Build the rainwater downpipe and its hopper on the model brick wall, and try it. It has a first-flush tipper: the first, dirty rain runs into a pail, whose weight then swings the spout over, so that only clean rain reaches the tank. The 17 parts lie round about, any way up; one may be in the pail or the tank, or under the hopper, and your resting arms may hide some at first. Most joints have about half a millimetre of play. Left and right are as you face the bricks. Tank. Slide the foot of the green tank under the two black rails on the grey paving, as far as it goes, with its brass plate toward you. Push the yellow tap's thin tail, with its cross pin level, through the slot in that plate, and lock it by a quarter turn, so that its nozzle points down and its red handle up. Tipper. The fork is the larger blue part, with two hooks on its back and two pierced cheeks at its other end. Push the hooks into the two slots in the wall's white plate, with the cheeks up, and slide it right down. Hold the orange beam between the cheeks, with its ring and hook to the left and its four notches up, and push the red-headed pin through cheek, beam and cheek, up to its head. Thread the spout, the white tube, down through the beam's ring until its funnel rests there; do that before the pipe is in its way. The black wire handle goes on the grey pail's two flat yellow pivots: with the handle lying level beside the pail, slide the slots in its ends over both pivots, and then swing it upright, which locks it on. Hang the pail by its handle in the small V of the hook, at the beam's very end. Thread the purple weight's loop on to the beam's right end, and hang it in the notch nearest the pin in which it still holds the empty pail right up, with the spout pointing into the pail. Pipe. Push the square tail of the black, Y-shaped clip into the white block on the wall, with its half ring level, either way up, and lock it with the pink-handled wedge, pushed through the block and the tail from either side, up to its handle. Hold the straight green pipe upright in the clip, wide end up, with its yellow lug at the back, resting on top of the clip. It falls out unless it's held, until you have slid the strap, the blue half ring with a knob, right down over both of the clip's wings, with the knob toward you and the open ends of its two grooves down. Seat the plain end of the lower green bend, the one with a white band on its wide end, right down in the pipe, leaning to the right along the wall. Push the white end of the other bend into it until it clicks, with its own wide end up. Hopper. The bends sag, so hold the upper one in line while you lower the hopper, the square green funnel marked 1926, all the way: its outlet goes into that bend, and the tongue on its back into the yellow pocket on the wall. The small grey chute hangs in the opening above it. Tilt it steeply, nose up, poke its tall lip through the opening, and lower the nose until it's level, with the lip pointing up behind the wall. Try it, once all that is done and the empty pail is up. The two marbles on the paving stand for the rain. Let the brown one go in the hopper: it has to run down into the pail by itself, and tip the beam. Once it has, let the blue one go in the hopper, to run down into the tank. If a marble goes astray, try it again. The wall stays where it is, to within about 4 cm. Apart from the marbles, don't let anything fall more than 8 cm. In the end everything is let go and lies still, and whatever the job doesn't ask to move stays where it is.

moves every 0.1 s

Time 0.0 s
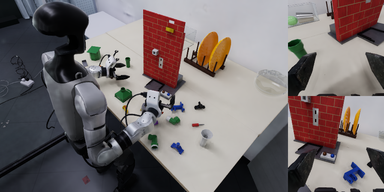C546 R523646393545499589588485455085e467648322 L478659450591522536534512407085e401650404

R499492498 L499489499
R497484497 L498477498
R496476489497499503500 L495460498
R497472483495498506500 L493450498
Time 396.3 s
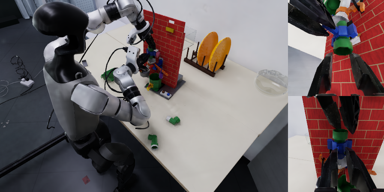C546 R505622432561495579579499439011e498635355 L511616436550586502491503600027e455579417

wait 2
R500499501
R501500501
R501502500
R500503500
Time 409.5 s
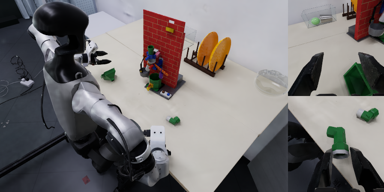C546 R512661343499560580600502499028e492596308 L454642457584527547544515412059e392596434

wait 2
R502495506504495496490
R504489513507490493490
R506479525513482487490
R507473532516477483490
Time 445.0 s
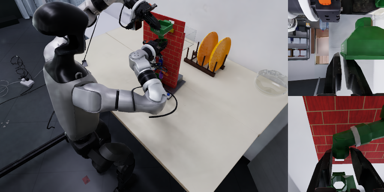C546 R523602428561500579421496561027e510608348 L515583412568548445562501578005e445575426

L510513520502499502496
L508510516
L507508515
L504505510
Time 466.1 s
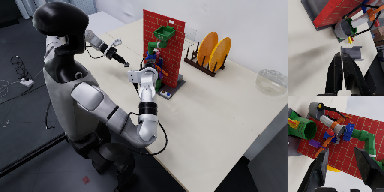C546 R509627415509531594484407533041e502625326 L477646449581553475520435427002e403607442

R497489510493487460500 L524487432478511477499
R498490508493486460500 L511500437479499478499
R498489507494486460500 L505506443481491478499
R497492505494485460500 L495504448482482481499e466549454
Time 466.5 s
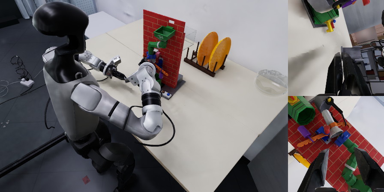C546 R506624418507536593433433531041e506617330 L479654423590524464505411455002e396626433

R497492504493484460500 L491495455485477482499e465543443
R497494502491483461500 L491485468491479485499
R496496500490482462500 L494481478496484487499
R494500497488481464500 L498483487499492491499
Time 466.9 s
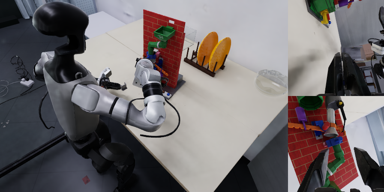C546 R502623418503544590405474516041e509610333 L475655413598509485504405469002e386636417

R493502496487480466500 L501487491500497494499
R486506493485477469500 L503488494501500495499
R481511490483475471500 L502490494500501496499
R472517485480473475500 L502490494499501496499
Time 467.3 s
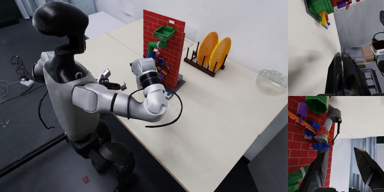C546 R495627415496560580402511486041e510603338 L475654412599508488503405468002e386636415

R465521482478472479500 L502490494499501496499e500504492
R462525477478473483500 L501492495500501497499e500504492
R462527474478474486500 L501495498
R470522478482480490500 L501497499
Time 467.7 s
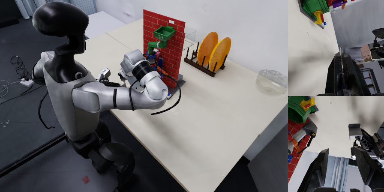C546 R481636406486581557416521449041e511599346 L475652411599505487500405468002e386637413

R476516483486484493500
R489507493493493496500
R496500500499497498500e499492504
R501496504e499493500
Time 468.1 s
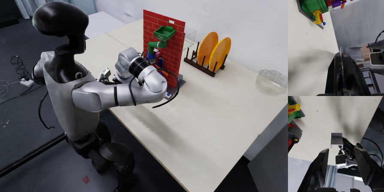C546 R477641401484588545423518439041e510597351 L475652411599505486500405468002e386637413

R501494505
R501494507
R502494507
R501495506
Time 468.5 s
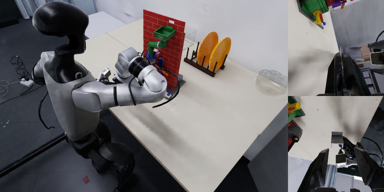C546 R477640402484587546423518439041e510597350 L475652411599505487500405468002e386638413

R501496504
R500497503
R500498502
hold
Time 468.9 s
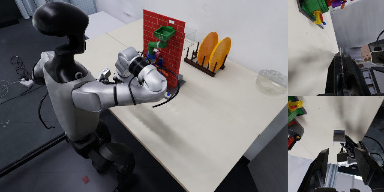C546 R477639403484586548423519439041e510596350 L475652411599505487500405468002e386638413

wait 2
R499505503501501501500
R498510505503501503500
R499510504502501502500
R499509503502500502500
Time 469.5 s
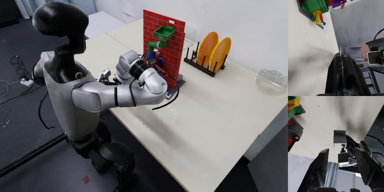C546 R477641405483585550422519441041e510599350 L475652411599505487500405468002e386638413

R499508503502500502500
R498509503
R498506502
R499507502501500501500
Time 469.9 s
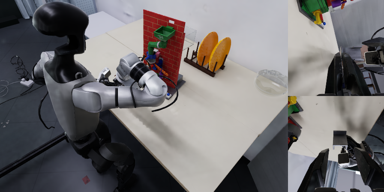C546 R476643406481583552421519441041e511602350 L475652411599505487500405468002e386638413

R500508502502501502500
R498509503502501502500
R498506502
R499504500
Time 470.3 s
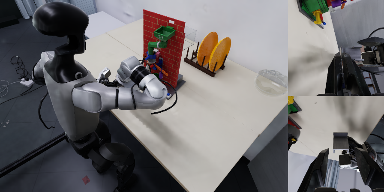C546 R476645407480581554420519443041e511604350 L475652411599505487500405468002e386638413

R500503499
R499503498500500501460
R499503498499500501460
R500502498499500500474
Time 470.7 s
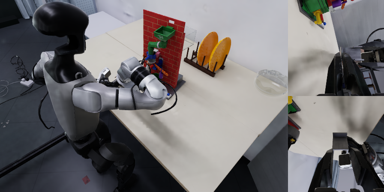C546 R475646407479581555420518443025e511605350 L475652411599505487501405468002e386638413

R501501499500500500476
R500501498500500500476
R501501499500500500476
hold
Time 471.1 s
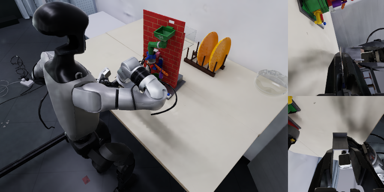C546 R475646407479581555420518443025e511605349 L475652411599505487501405468002e386638413

hold
hold
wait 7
L500500501500500500514
L500500501500500500511
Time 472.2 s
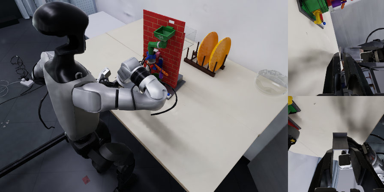C546 R476646407480582554420518443025e511605349 L475652411599504486500405468009e386638413

L500501501500500500507
R498498502 L500502501
R498498502 L500502501
R498498501 L500502501
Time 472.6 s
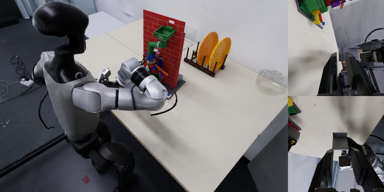C546 R476646407480581554420518443025e511605349 L475652411599504486499405468013e386637413

hold
hold
L492501501
L485500502
L482498502
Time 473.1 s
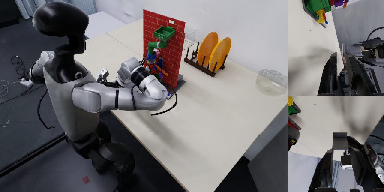C546 R476646407480581554420518443025e511605349 L473653411599506487502405468013e384636412

L485494502
L488495502
L490495501
L491496501
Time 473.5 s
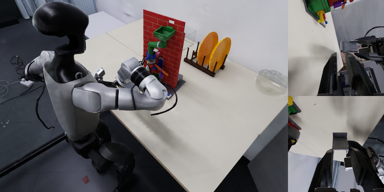C546 R476646407480581554420518443025e511605349 L468652412599506487501405468013e380632412

L492496501
L492497501
L492497501e494496494
L494497500e496498493
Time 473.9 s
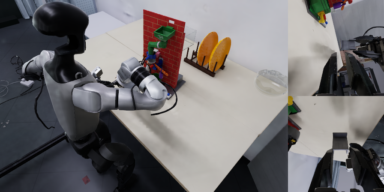C546 R476646407480581555420518443025e511605349 L465652413599505487501405468013e379630411

L497498499
L499498498
L500499498
L500499498
